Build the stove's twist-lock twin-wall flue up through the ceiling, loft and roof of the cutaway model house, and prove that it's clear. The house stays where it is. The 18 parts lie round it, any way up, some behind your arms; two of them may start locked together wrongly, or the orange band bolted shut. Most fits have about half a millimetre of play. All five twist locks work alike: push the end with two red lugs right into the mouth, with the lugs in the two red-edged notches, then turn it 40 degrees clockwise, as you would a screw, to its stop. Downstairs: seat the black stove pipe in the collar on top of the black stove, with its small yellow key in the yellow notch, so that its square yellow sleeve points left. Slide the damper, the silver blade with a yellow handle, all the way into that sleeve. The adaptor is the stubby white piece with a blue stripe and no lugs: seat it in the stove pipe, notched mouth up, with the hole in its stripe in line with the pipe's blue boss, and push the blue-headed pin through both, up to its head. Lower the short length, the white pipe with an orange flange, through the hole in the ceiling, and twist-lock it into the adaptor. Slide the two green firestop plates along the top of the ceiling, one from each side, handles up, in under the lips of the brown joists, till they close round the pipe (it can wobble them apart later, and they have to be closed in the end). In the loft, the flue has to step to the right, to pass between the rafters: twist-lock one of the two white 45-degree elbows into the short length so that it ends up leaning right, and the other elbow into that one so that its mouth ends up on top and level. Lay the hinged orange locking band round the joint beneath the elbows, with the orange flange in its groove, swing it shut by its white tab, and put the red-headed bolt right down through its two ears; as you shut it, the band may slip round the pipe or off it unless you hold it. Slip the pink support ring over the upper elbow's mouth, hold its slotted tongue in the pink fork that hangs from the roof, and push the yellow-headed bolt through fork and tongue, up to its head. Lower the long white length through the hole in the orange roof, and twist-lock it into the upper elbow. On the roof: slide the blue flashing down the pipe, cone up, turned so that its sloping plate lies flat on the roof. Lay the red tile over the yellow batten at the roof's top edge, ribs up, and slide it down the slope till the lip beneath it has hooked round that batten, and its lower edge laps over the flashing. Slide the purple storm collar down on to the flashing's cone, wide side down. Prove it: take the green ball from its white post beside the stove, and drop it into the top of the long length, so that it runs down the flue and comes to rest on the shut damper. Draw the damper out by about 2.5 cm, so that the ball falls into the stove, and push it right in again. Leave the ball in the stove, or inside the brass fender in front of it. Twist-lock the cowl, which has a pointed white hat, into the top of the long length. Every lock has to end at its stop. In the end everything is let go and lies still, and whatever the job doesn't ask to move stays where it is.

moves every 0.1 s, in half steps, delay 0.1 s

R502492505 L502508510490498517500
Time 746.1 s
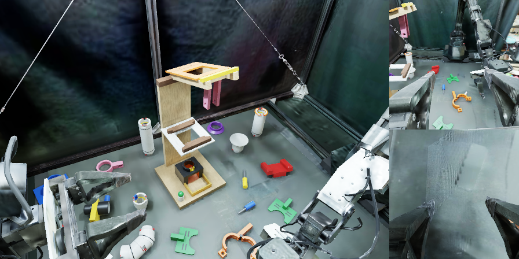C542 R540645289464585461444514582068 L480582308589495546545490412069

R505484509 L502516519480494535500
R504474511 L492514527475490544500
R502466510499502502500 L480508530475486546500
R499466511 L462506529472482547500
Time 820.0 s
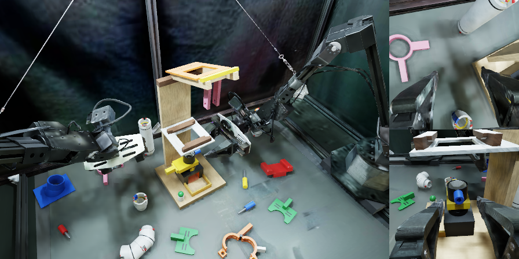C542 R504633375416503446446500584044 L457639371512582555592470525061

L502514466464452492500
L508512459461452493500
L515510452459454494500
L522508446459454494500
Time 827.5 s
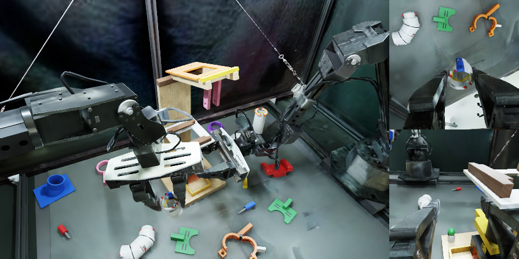C542 R499625354409489461461492592054 L491604316524597500597476504034

R504490478502506505500 L510482493503506495490
R507492475503506503500 L508486497504504495490
R508490473503506503500 L508488497504504495490
R508490473501506503500 L507488499503504497490
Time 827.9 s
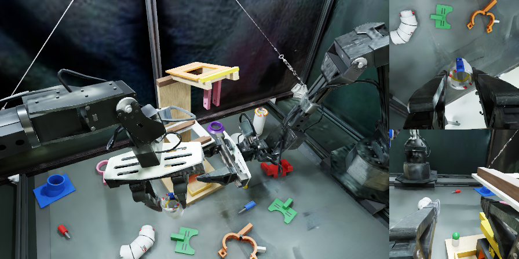C542 R500624351407488464466490593054 L492603315525597500597475503034

R509492471501506503500 L507490499
R512490470503506503500 L507492499
R515490467505508504500 L503496499
R511488476503506503500 L503496499
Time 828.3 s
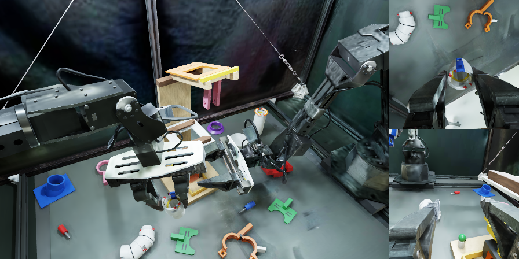C542 R501623347406487469471487595054 L492602315525597501597475501034

R508496486
R504498495
R503496499
hold
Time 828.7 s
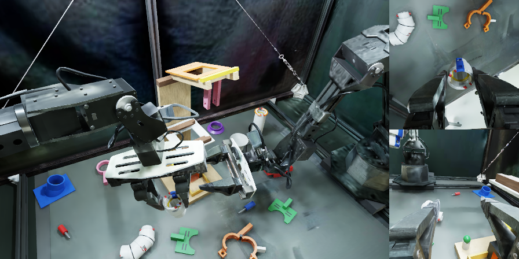C542 R501622345405487470472487595054 L493602315526597501597474501034

R503496497
hold
hold
hold
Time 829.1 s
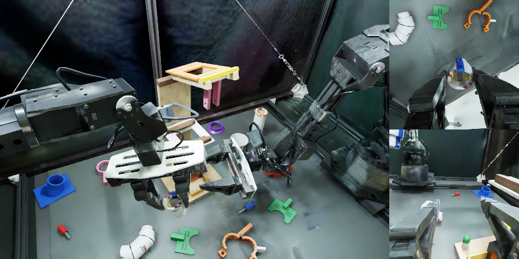C542 R502622345405487470472487595054 L493602315526597501597474501034

hold
R506484477504508502500
R512468455509516504500
R514448427507522503500
R510436421502526501500
R503442435495524496500
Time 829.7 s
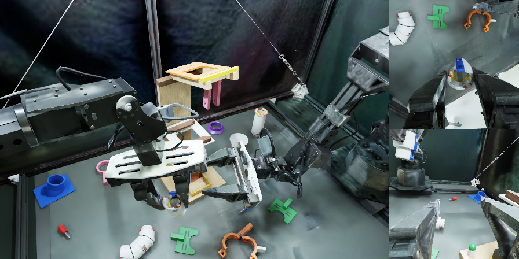C542 R504615335403486481484481597054 L493602315526597501597474501034

R494448447492522494500
R488460464491518496500
R487470470491512496500
R489478471491508496500
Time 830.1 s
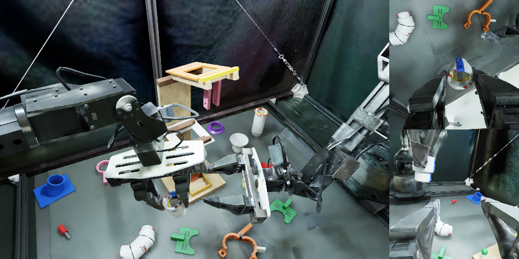C542 R504608328401489492494484599054 L493602315526597501597474501034

R490478473491506496500
R490480473492504498500
R491480476492502498500
R490480473492502498500
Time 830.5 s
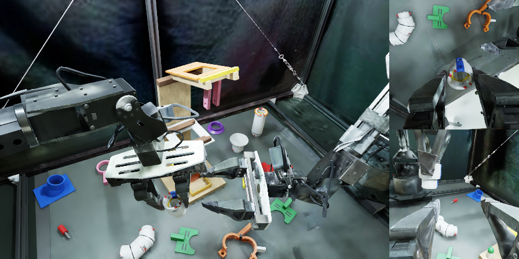C542 R504607325400492496497488599054 L493602315526597501597474501034

R490478473492502498500
R490478473492502498500
R491480476492502498500
R490480473492500498500
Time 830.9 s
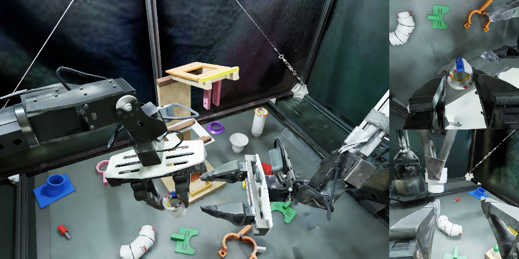C542 R503606322400495498499492600054 L493602315526597501597474501034

R491480472492500498500
R491480472492500498500
R491480472492500498500
R491482472492500498500
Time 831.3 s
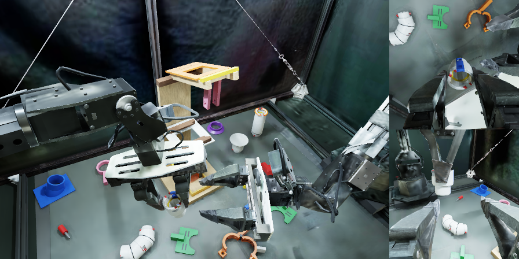C542 R503605319400498500500495600054 L493602315526597501597474501034

R489480471492500498500
R491478467492498498500
R493480468492498498500
R494482475494498499500
